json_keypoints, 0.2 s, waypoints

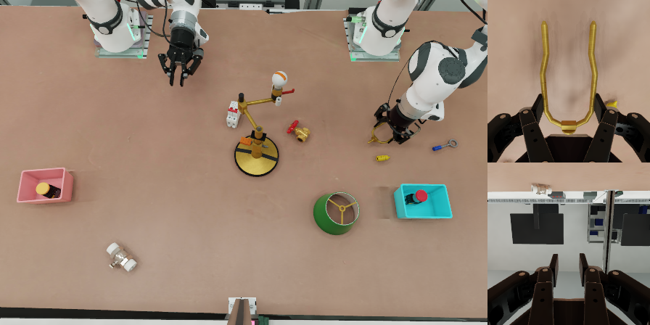R 328 -216 213, 99 -6 -12, 6 100 0, 29. L 416 493 41, 2 -5 -100, 84 54 -1, 70. Camera 889 6 1027, -34 -1 -94, -1 100 0
{"right": {"points": [208.6, -208.9, 226.9, 326.2, -240.1, 212.7, 329.0, -191.2, 212.6]}, "left": {"points": [413.0, 499.2, 160.8, 453.8, 517.1, 40.6, 378.1, 468.2, 41.4]}}

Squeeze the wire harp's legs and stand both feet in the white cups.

{"right": {"points": [208.8, -209.0, 226.9, 326.4, -240.2, 212.8, 329.1, -191.1, 212.7]}, "left": {"points": [413.8, 499.4, 163.5, 438.7, 507.1, 43.7, 396.4, 479.9, 43.7]}}
